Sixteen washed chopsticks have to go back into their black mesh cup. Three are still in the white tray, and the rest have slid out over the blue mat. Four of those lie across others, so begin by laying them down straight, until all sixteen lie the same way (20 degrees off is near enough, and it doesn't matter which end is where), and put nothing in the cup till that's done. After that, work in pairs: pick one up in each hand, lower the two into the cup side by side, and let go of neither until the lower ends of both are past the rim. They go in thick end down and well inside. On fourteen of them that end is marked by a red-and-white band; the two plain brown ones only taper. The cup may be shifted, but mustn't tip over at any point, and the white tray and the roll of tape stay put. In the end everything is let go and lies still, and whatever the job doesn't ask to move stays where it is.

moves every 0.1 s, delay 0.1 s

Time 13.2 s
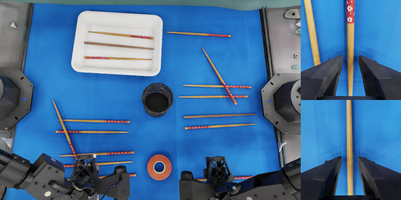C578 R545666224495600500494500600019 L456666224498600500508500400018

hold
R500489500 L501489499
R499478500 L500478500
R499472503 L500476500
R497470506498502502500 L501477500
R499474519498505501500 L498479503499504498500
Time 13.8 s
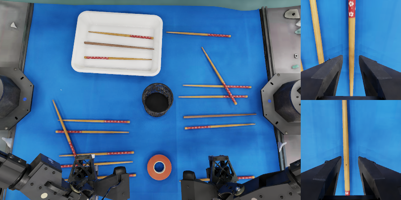C578 R546661225497600501494499600019 L456662225497600501508501400018

R502478531499508501500 L496479506499507498500
R503483535499509501500 L495481508499507499500
R505487536499510500509 L491485512499509500508
R506489539499511500509 L490487515499512499508
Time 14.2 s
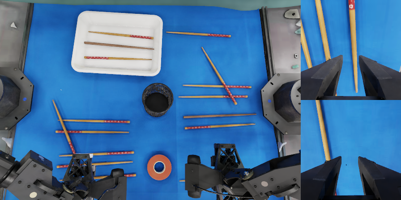C578 R547655235496600501502499600021 L455656226498600500500500400020

R506491541499512500505 L490489516499512499505
R506493542499513500500 L490491518500512500500
R507495542499514500500 L490492520500512499500
R507496539499513500500 L490495520500511500500
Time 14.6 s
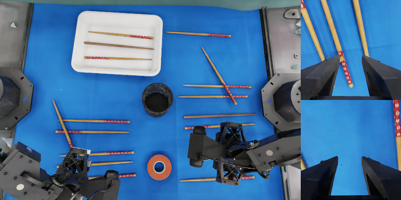C578 R549652248497600501516500599027 L451653230499600500483500401026

R507497539499514500500 L491495519500512499500
R507498540500515499500 L489497520500513500500
R507499537500514499500 L490497518500511500500
R507500538500515500500 L490499519499512500500
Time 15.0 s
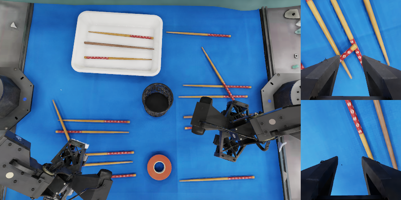C578 R551651262497600501532500595027 L447652235499600501466500406026

R508501539499517500500 L490499519499513500500
R506501534499516500500 L491500517499510500500
R507501535500517499500 L490501517500511500500
R507501537500518499500 L489502518500513500500
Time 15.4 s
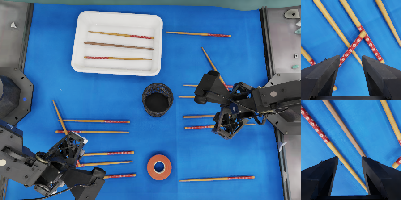C578 R553651274498600501549500587027 L444652240499600500451500413026

R507502531500515499500 L490501516500510500500
R507502533499517500500 L490502517500511500500
R508503536499518500500 L489504518500514500500
R506503530500515500500 L492504514500510500500
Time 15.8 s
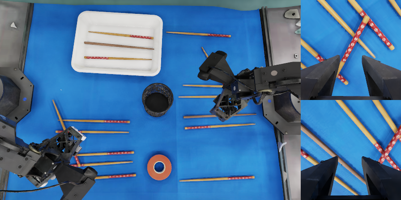C578 R555652286499600501565500576027 L441652244500600500437500422026

R507504530500515499500 L491504515500510500500
R506504529500515499500 L491505516500512500500
R506504527499514499500 L491505514500510501500
R506505523499512499500 L492505512500509501500
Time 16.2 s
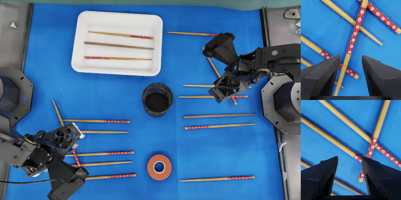C578 R557652296499600501578500563027 L438653248500600500425500434026

R505506520500510499500 L493505511500508500500
R504505518500509499500 L494506511500507500500
R503505516499508499500 L495505509500506501500
R503505513499507500500 L496505508500504501500
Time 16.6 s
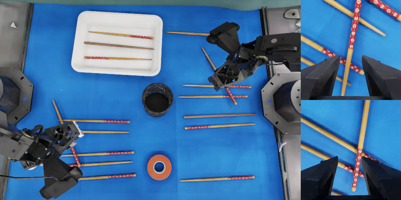C578 R558653303500600501585500553027 L437654250501600500418501443026

R501503509499505500500 L496504507
R499503508500504500500 L496504506500503501500
R501505508500504499500 L496505505500506501500
R501506509500504500500 L496506506500506501500
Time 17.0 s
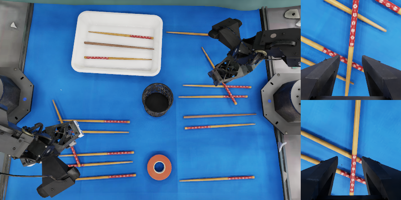C578 R559654305500600501587500549027 L436654251501600500415500448026

R501506510499505500500 L496506506500506500500
R500504508499503500500 L496505506500504501500
R500503505 L497504505
R499501503 L498503504
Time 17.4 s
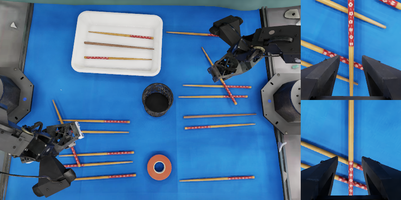C578 R559656308500600500589500545027 L436655251501600500411501455026

R499501502 L498503504
R499501502 L498503504
R499501502 L497504505
R499501502 L497503503
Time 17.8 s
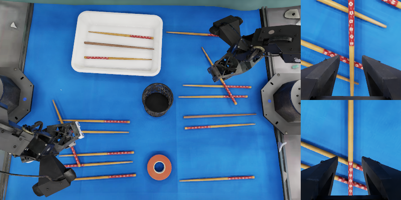C578 R559656308500600500589500545027 L436655252501600500411501455026

R498500502 L498502502
hold
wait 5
R500508501 L500508500
R501514500 L500514500
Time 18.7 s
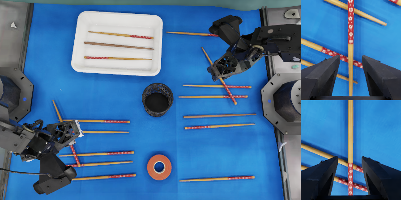C578 R559656308500600500589500545027 L435656253500600500411500454026

R502516500 L500517500
R504516499 L500515500
R504514498 L500513500
R505512498 L500511500
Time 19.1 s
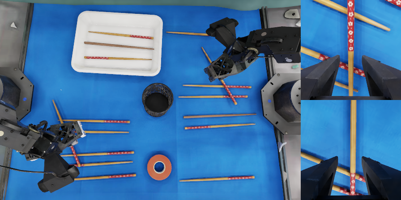C578 R558661309499600501589501545027 L435661252500600500411500454026

R505510497 L500508500
R506510497 L500508500
R505511497 L499508500
R505509497 L499508501
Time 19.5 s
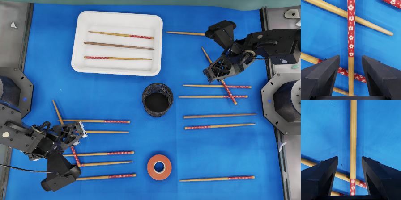C578 R558664309499600501590501545027 L435664252500600500411500454026

R505507497 L499506501
R505505497 L499503500
R505504497
R506503497
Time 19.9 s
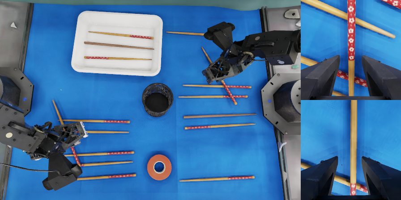C578 R558665309499600501590501545027 L435666252500600500411500454026

R506503497
R505502497
R505502497
R504501498
R502501499
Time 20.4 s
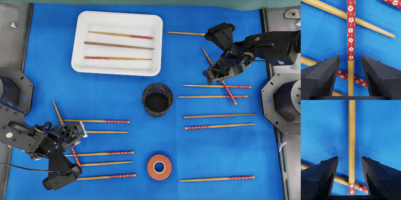C578 R558666309499600500590500545027 L435666253500600500411500454026

hold
hold
hold
hold
R500500500501500500486 L500500500500500500488
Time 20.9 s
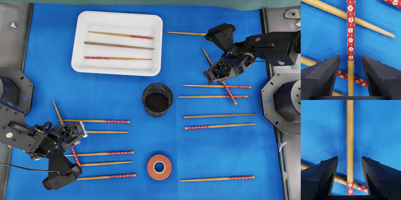C578 R559666309500600500590500545027 L435666253500600500411500454026

R500499500501501500486 L501500500500499499488
R499499500500501500492 L500500500500500499492
hold
hold
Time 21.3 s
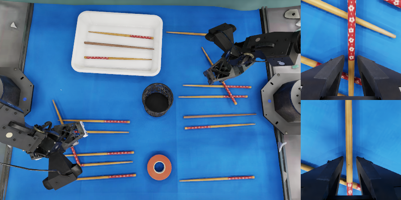C578 R559666309500600500590500544014 L435666253500600500411500454014

hold
R499499500500500500486 L501499499500500500486
R499499500500500500486 L501500499500500500486
R498499500500499501495 L501499499
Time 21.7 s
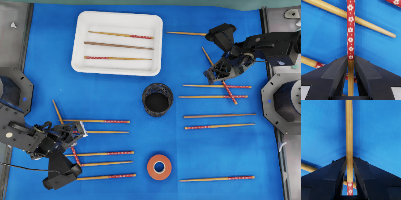C578 R559666309500600500590500544005 L435666253500600500411500454005

R498499500501500501495
R498499501500500501495
R499492500 L501493499
R500486500 L501486499
R499486501 L502484498
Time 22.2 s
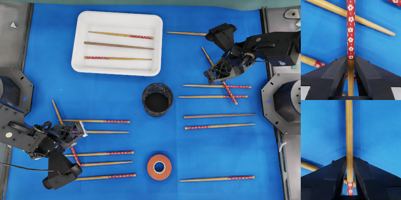C578 R559665308500600500590500544005 L435665253499600501411500454005

R499489502 L502487498
R499489502501495500495 L503486498499496499496
R498487502501491501495 L504484498500491499496
R497485502501484501495 L507482497499485499496
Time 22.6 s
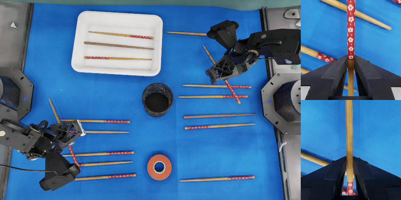C578 R559661308500600500588500547005 L435661253499600501413500451005

R498484502501480501495 L509481497499482499496
R497484503501478501495 L511482497499480499496
R496484504501479501495 L513482498499479499496
R495485505501479501495 L516485498499478499496
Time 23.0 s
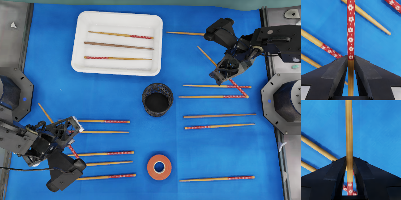C578 R559656309500600501574500567005 L436656252499600501426500433005

R494486508501479501495 L518487499499477499496
R493492510501480501495 L520492499499477499496
R492497512501481501495 L520498499500477500496
R493505511501481501495 L520503499500477500496
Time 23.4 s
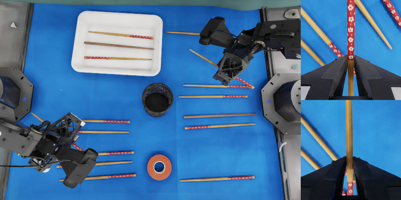C578 R557652310498600502553499585005 L441653252500600501447500415005

R494511509500481501495 L519506499499477500496
R495514508500481501495 L517509500499478499496
R496515507500481501495 L516512500500478499496
R497516506500481501495 L513514500500479499496
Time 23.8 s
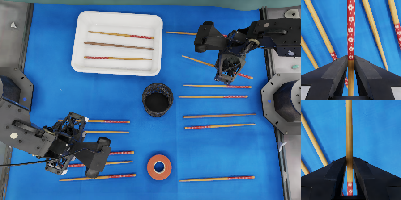C578 R555655313497600502529499596005 L446655251499600501472500404005

R499517504499481501495 L513514500500479499496
R501517503499483501495 L511513501499482499496
R502516502499487501495 L509513501499485499496
R503513501499492500495 L507510501499489499496
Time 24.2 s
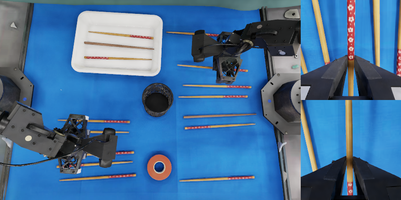C578 R553660314495600501505499600005 L449661251499600501496500400005

R504511500499496500495 L505509501500494500496
R504510500 L504508502
R504511500 L504508502
R504509501 L504506501
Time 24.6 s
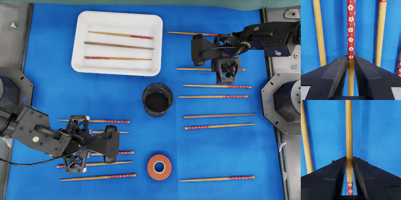C578 R553663314493600501499499600005 L449664251499600501502501400005

R504509501 L504505502
R505509500 L503506502
R504507500 L502504502
R505505500 L501502503
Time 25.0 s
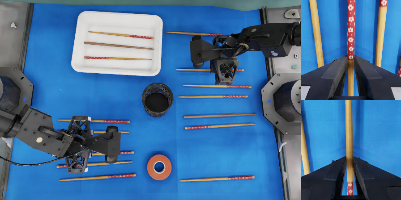C578 R553665314493600501499499600005 L450666250499600500502500400005

R504504500 L501501503
R505504500 L501501503
R505503500 L501501503
R505503499 L501500503
R503502500
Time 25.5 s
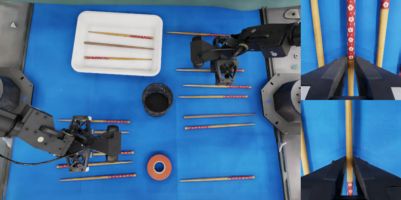C578 R553666314494600500499500600005 L450666251500600500503500400005

R502502500
hold
hold
hold
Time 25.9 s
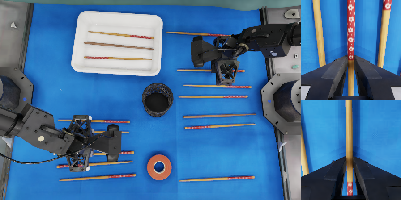C578 R554666314494600500499500600005 L451666251499600500503500400005

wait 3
R500499500500500500515 L500500500500500500515
R500499500500500500515 L500500500500500500515
R500500500500500499511 L500500499500500500512
hold
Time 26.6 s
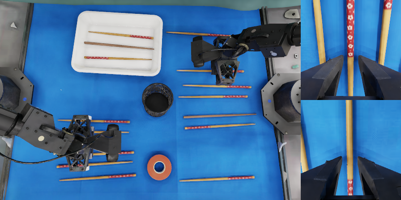C578 R554666314494600500499500600018 L450666251499600500503500400017

hold
hold
R498499500
R498488500 L501489500
